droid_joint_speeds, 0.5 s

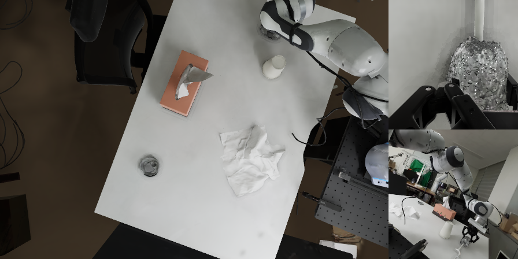R joints -17 70 -22 -62 29 115 -45, 597 -359 24, -17 13 -98, -1 99 14, 49. Camera 708 237 1269, 2 -5 -100, -91 -41 0

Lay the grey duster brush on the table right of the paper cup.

[-0.01, -0.01, 0.01, -0.01, -0.02, 0.01, 0.00, 0.90]
